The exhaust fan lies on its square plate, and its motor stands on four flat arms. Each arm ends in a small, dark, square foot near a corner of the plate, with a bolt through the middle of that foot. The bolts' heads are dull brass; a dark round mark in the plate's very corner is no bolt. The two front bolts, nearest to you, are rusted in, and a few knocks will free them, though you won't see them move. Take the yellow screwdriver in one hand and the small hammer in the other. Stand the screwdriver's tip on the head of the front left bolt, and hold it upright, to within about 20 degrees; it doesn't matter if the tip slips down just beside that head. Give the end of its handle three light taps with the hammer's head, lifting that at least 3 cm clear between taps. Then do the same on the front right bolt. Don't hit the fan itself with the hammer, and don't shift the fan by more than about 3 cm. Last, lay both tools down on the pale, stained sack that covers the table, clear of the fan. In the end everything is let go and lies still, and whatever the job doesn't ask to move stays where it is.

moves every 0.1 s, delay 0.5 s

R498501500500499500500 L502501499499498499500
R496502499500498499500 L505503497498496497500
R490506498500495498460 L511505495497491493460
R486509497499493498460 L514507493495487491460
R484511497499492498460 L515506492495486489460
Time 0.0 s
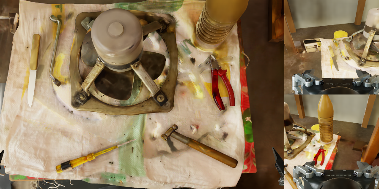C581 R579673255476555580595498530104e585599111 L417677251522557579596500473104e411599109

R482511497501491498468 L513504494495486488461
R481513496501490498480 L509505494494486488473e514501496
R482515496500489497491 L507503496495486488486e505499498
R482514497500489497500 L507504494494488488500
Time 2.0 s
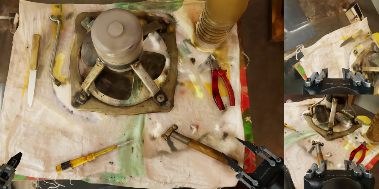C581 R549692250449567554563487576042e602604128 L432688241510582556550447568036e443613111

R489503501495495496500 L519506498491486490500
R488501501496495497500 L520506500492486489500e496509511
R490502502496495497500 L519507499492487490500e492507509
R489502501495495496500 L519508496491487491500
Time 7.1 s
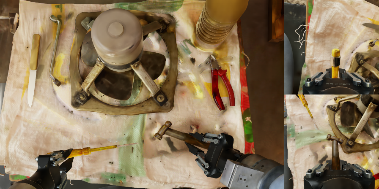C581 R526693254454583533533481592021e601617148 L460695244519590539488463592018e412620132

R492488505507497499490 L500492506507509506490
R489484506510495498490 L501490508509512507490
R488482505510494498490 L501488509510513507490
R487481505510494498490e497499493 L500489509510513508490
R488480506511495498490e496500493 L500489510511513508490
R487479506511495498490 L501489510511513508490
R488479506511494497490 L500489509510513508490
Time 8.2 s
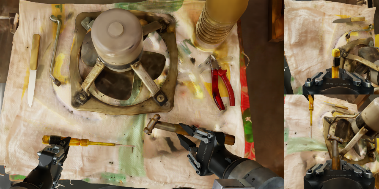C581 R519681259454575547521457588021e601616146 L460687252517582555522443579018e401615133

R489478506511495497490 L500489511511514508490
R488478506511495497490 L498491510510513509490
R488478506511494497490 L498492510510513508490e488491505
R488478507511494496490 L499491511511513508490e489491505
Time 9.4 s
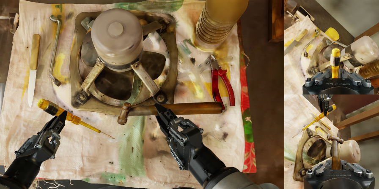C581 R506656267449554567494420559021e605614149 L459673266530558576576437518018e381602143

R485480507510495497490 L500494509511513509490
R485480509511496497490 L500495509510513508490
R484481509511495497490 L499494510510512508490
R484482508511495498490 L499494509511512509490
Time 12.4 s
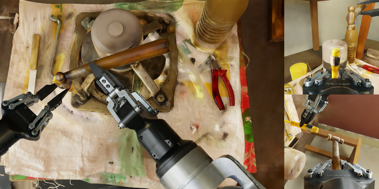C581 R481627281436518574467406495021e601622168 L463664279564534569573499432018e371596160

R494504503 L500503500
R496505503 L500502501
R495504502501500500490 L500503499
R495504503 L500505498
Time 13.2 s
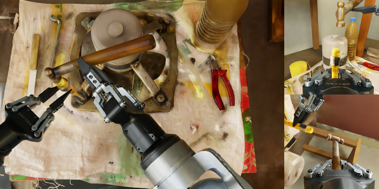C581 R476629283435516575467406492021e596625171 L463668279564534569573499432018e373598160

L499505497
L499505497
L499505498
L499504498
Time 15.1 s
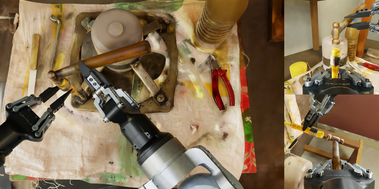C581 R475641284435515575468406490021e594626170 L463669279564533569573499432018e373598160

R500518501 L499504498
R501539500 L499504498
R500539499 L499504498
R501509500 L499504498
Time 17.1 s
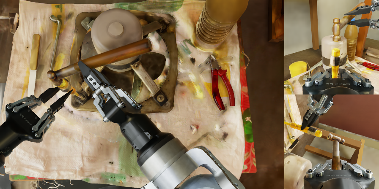C581 R475636284436517575467406493021e594626169 L463669278564535568573499432018e373598160

R530483499 L530488494500504498490
R532486499 L530488496501504497490
R532487498501500501490 L531490496500504497490e512517500
R533493496 L531492499500504497490e514519502
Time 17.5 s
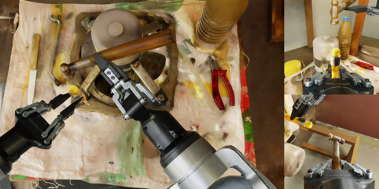C581 R485626284435514575468406491021e602621168 L470666274567538564570497429018e372597161

R533497495 L530489502501504497490
R533502495501500500490 L529491505502505498490
R532505495 L529491508503506498490
R533511496501500499490 L529490511503508498490
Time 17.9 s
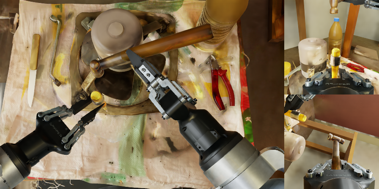C581 R498620284435513575469405490021e612612164 L482666271571538559566494425018e375602162

R533512496 L529489513504509499490
R533513497501500498490 L527488516505509500490
R529511498 L525488514504508500490
R521509499e503490492 L518489513504506500490
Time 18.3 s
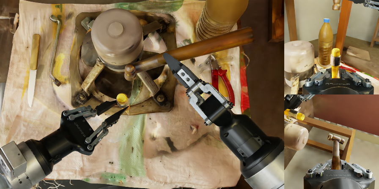C581 R511619282435511575471405489021e621599159 L494665270576536554560493420018e381609165

R517507499501501500490e501494493 L515490511504506500490
R516504500 L513492510503505500490
R514505500 L511492509503504499490e509506510
R507502500 L506497505
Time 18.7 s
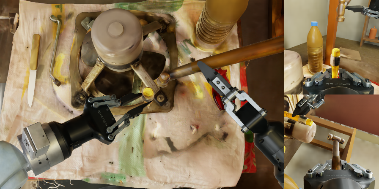C581 R523623280434510575469406486021e627589156 L506663273583535544549495413018e386615173

R502500500 L501500505
R501499501 L499501504
R501498501 L500501503
L501502503
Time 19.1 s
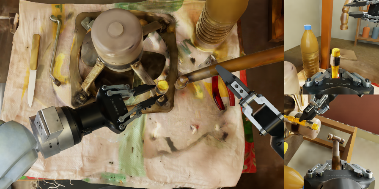C581 R530626280435510575469406486021e628585154 L512662276586534538541498409018e389617180

L501502502
L501498502
L501495502
L501493503
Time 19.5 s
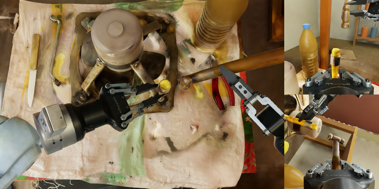C581 R531626280435510575469406486021e628584154 L512664277586534538540499408018e391619181

L501493503
L501494502
L501495502
L501497501
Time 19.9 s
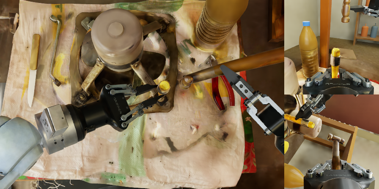C581 R531626280435510575469406486021e629584154 L512667277586534538540499408018e391619181

L500498501
hold
hold
hold
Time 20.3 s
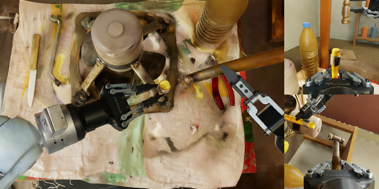C581 R531626280435510575469406486021e629584154 L512666277586533538540499408018e391619181

R495504502501499499490 L500505500
R491507504 L500511500
R491509505 L499512499
R491507505500501499490 L498509498
R492506504 L499506498
R493503503 L499506498
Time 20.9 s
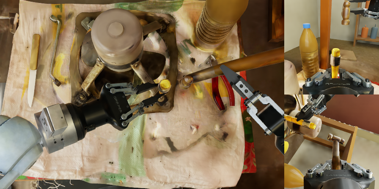C581 R531626280435510575469406485021e628585154 L513665278587532538540500408018e392619181

R495504503 L500505498
R496505503500500499490 L500506497
R495505503 L499507496
R495504503 L499508496
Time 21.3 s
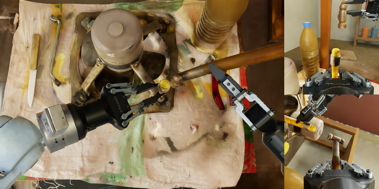C581 R527629281435511575468407485021e626590155 L512667278587532538540500409018e392620181

R497503502 L499507497
R499502501 L499505498
L499505498
L499505498
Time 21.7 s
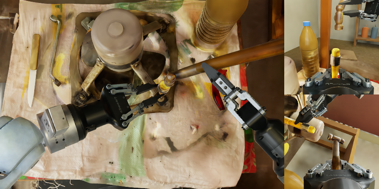C581 R525630282435511575467407485021e625593156 L512668278587532538540500409018e392620181

L499505498
L499505498
L499505498
L499505498
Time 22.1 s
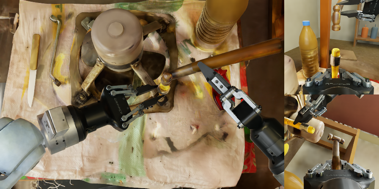C581 R524631283435511575467407485021e623595156 L513668277587532538540500408018e392620180

L499505498
L499504498
L499504499
L499504499
L499504498
L499504498
L499504499
L499504499
R501513500 L499504499
R501527499 L499504499
R502535498 L499504498
R503535498 L499504498
R502506499 L499504499
R501481499 L499504499
R500467498 L499504499
R498461498 L499504499
R498491498 L499504499
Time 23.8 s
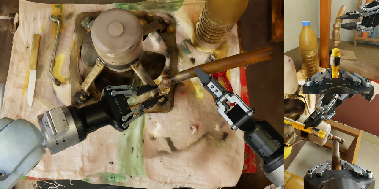C581 R524641282435510575467407484021e621599156 L513669277587532538540500409018e393620180

R498521499 L499504498
R501539499 L499504498
R502537501 L499504499
R501508501 L499504499
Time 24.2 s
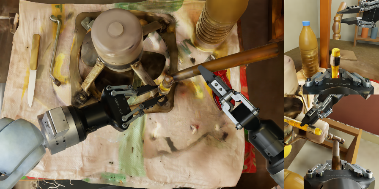C581 R525634282435511575467407485021e622597155 L513669277587532538540500409018e393620180

R501481499 L499504498
R500467498 L499504498
R498461498 L499504499
R498491498 L499504499
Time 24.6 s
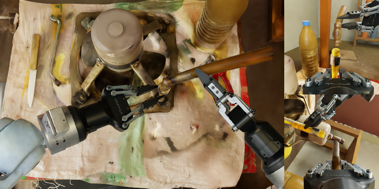C581 R524641282435510575467407484021e621598155 L513669277587532538540500409018e393620180

R498521499 L499504498
R501539500 L499504498
R502537501 L499504499
R502508500 L499504499
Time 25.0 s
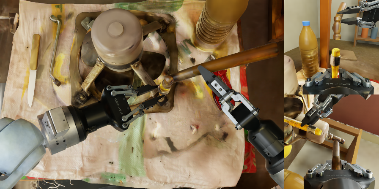C581 R525635282435511575467407485021e622597155 L513669277587532538540500409018e393620180

R501481499 L499504498
R500469498 L496502498498499501490
R498466498 L495500497496498500490
R498476497 L494499497497498500490
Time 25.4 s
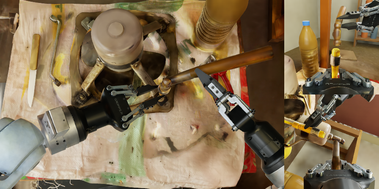C581 R524641282435510575467407484021e621598155 L513669277587532538540500409018e393620180

R501482494495502501490 L488492495494495499490
R504485491490504502490 L482484493489491498490
R501484491492502502490e506483493 L486476496492492496490
R500487493493502502490e504488494 L492476498496494496490
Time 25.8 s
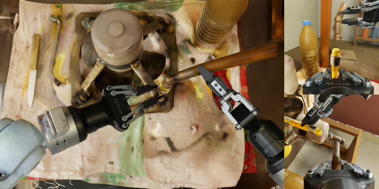C581 R525635282435511575467407485021e623596155 L512668277586532539541499409018e392620180

R500493496496501501490 L495485500498496498490
R498496497 L500488501
L501491503
L501491504
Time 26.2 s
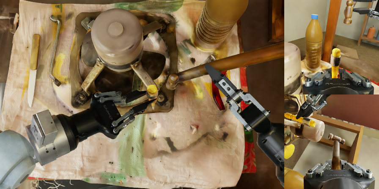C581 R526628280438517577468405495021e626589154 L506668274583537542549486414018e389618175

L501491504
L501493503
L500496502
L500498501
